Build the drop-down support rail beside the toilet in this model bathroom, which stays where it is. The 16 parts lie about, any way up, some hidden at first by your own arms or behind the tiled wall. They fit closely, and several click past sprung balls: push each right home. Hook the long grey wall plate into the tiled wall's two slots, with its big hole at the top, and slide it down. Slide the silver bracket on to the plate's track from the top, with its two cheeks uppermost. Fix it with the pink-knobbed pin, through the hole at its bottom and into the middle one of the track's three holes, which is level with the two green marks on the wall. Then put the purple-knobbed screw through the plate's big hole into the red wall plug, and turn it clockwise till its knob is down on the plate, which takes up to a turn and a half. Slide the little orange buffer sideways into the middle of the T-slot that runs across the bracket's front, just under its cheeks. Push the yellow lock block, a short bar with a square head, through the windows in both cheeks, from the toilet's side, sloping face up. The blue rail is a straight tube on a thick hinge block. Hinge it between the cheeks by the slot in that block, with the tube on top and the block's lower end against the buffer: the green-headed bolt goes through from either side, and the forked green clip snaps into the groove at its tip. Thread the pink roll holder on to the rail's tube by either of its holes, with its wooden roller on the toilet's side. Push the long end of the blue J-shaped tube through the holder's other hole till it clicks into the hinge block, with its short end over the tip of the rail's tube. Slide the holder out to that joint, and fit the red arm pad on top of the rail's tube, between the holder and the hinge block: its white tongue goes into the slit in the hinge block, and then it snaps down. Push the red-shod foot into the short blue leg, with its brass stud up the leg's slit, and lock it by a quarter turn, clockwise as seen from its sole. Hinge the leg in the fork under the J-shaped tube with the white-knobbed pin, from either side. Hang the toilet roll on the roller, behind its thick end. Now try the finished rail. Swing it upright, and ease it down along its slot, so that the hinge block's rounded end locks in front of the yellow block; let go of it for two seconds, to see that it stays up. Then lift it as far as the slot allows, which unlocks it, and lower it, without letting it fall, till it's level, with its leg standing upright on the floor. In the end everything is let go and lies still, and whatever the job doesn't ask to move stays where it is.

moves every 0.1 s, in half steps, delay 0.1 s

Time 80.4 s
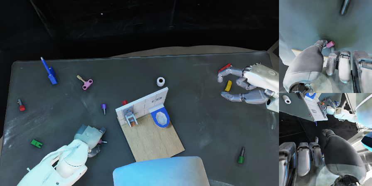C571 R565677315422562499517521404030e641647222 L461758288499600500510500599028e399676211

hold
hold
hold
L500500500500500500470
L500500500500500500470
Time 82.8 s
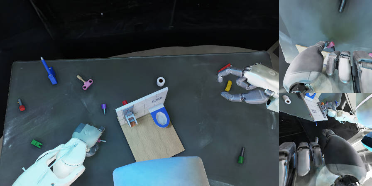C571 R565676315422562499517521404030e641647221 L461749288500600500510500599013e397671210

R552460521500510496500 L486442543497494494490
R581452533500516496500 L484422567495492492490
R599456539501522494500 L499412580495490484490
R605464541503526492500 L515410584494490475490
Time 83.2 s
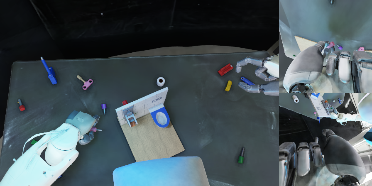C571 R578668320424565506509520403030e641646219 L459736298506600496506503600013e397670213

R611472540503528492500 L536408575493494469490
R611476536501528492500 L550408567491496465490
R614476532501530492500 L565408556491500461490
R614476528501530492500 L574408547493504461490
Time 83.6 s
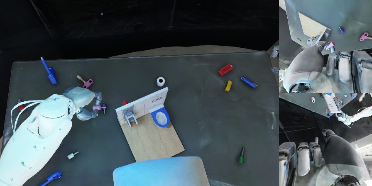C571 R602662329431569522490522403030e642645216 L467716313529595491502509600013e401675224

R614478524499530490500 L579410535493508461490e525502556
R617478520501530490500 L586410528492508459490e525496556
R617482516501532492500 L589414520492510459490
R617488514501532492500 L595420510491512461490
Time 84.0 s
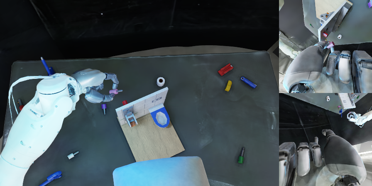C571 R628657334443573537470523408030e642644216 L484697321556581483511513598013e408677235

R602510509501526492500 L600424501489514461490
R584530505501522492500 L603428495490514459490e538504546
R548536500500514496500 L605436489488514459490e537504541
R518534498 L608444483487514461490
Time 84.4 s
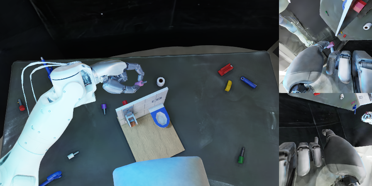C571 R647660336455576547455526415030e642644215 L505681321575559470525516595013e417680245

R504520498 L615462474487514461490
R500504498 L617478470485512463490
L605500465489510471490
L592514460492506479490
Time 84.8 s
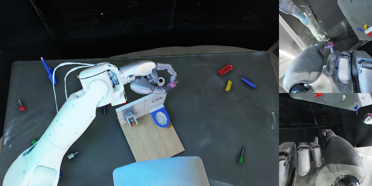C571 R649663335456576548453526415030e642644214 L529674315585533459538516591013e427686250

L561516469495502490490e520514502
L536514479e508502503
L515506491
L504504498
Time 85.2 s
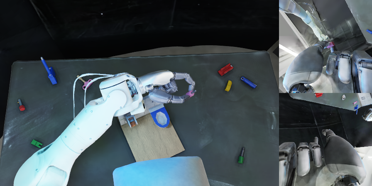C571 R649663335456576548453526415030e642644214 L540677310586526456541516590013e432690251

hold
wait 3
R493484507502498500500
R489468515506494499500
R461446531514486501500
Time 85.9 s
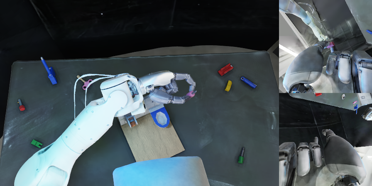C571 R648661336455575548455527415030e642645216 L540677310586526456541516590013e433690251

R438430545520482504500
R420424547521478508500
R410426546521476510500
R404428542523474514500
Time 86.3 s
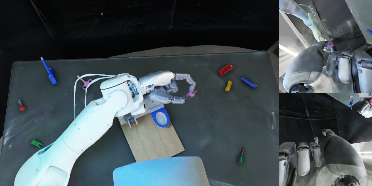C571 R634647345445566551465538414030e640645224 L540677310586526456541516590013e433690251

R400430537523474518500
R397434531522472522500
R393434525524470528500
R400440515523470538500
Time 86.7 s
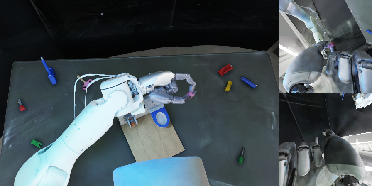C571 R613631352426547548476548416030e637647235 L540677310586526456541516590013e433690251

R407446510522468546500
R429466504518470552500
R448482497513472555500
R470506493507476555500
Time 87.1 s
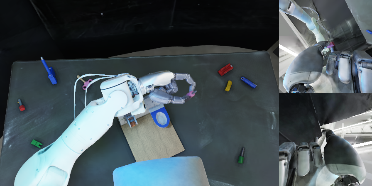C571 R595621353406509533476552418030e632652244 L540677310586526456541516590013e433690251

R483524492503478556500
R495550492499478560500
R501570490495478560500
R501584488491478559500
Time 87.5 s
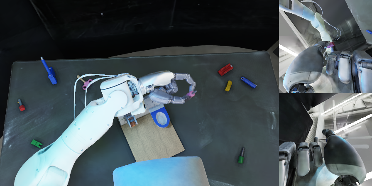C571 R593627351407467517470542415030e623671249 L540677310586526456541516590013e433690251

R495590484489476559500
R486598477489472557500
R476600472489470555500e414590476
R463600465487466553500
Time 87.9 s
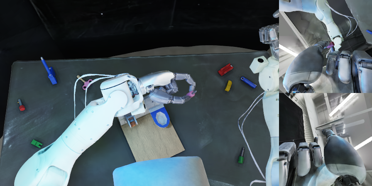C571 R591646347428431504473523406030e608694246 L540677310586526456541516590013e433690251

R451596460487462551500
R440586457488460547500
R430578454488458545500e416556450
R422570451486454543500e412550446
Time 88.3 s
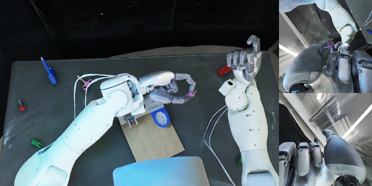C571 R580665338458409495496507400030e594707238 L540677310586526456541516590013e433690251

R416564448486452541500
R414560446485452539500
R413558444481452536500
R409556440479452534500
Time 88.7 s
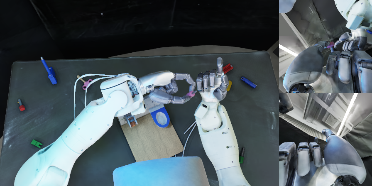C571 R563678326489401497531500405030e581715225 L540677310586526456541516590013e433690251

R409554436477452532500
R419540439478456526500
R427530439478460522500
R452510458487472513500e531496471
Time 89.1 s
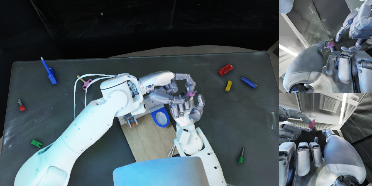C571 R544688313511402514562496421030e578717212 L540677310586526456541516590013e433690251

R472494473495484506500e535496491
R489492487498492502500
R498498496
hold
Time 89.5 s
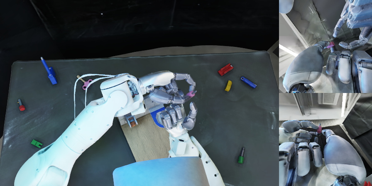C571 R539688308513403519570496429030e582716208 L540677310586526456541516590013e433690251

hold
hold
R502484504500502496500
R505468508501502494500
R505474507
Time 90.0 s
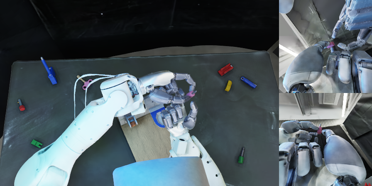C571 R540685309512403519570494429030e583716208 L540677310586526456541516590013e433690251

R504486502
R502488502
R502488502
R502492502
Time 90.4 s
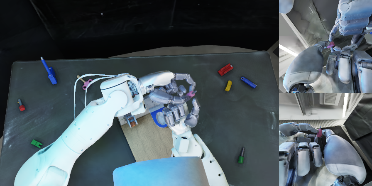C571 R540682309511403519570494428030e584716208 L540677310586526456541516590013e433690251

R500494502
R500496500500500500468
R500500500500500500468
R498500500500500498487
